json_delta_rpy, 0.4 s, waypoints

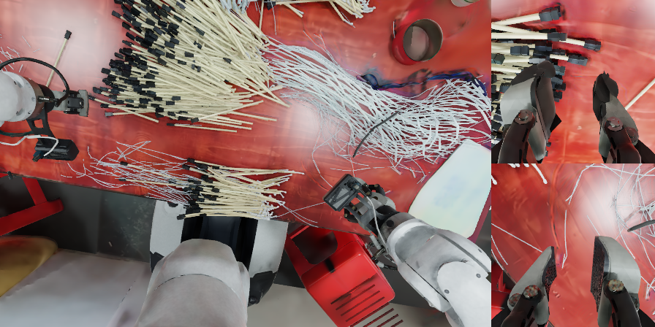R 267 -276 152, 16 29 -94, 87 -49 0, 29. L 341 386 102, -4 1 -100, -11 99 1, 29. Camera 403 -7 722, -21 -4 -98, 19 -98 0

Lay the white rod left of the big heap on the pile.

{"right": {"position": {"x": 0.0, "y": 0.1, "z": 0.0}, "grip": 0.25}, "left": {"position": {"x": 60.4, "y": 123.4, "z": -45.6}, "rotation": {"roll": 0.0, "pitch": -2.3, "yaw": -24.0}, "grip": 0.25}}
